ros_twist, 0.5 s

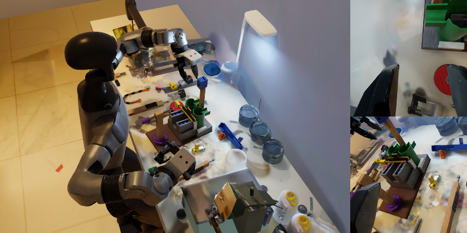R 166 -248 241, 66 69 -31, 53 -71 -46, 72. L 340 124 155, 17 -47 -86, -97 -26 -5, 38. Camera -43 -771 1028, 22 63 -75, 94 -33 0

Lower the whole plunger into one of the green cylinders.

right_twist: {linear: {x: 0.000, y: 0.000, z: 0.000}, angular: {x: 0.00, y: 0.00, z: 0.00}}
right_gripper: {position: 0.072}
left_twist: {linear: {x: -0.014, y: 0.096, z: -0.073}, angular: {x: 0.46, y: 0.08, z: 0.05}}
left_gripper: {position: 0.037}
